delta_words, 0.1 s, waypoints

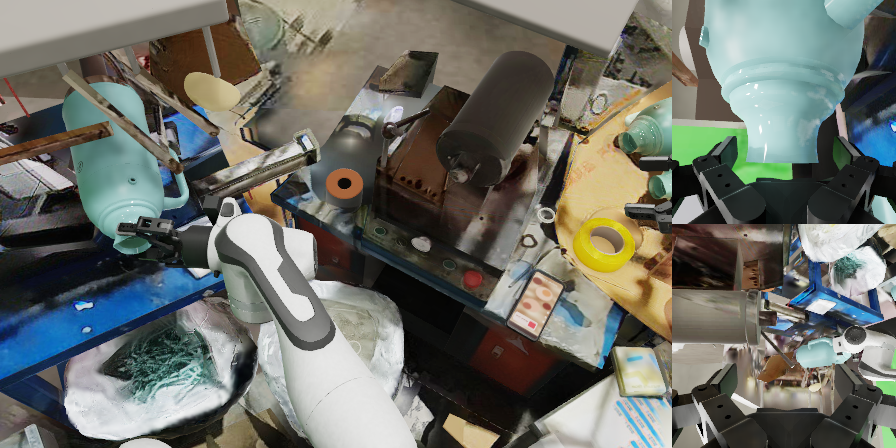R 433 641 460, -75 52 41, -48 0 -88, 85. L -359 838 481, -99 9 13, 9 100 3, 85. Camera 1147, 0 85 53, 100 0 0

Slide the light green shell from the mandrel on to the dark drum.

R right 0 tipaway 0 L left 5 up 1 away 4 tipleft 1 close 40
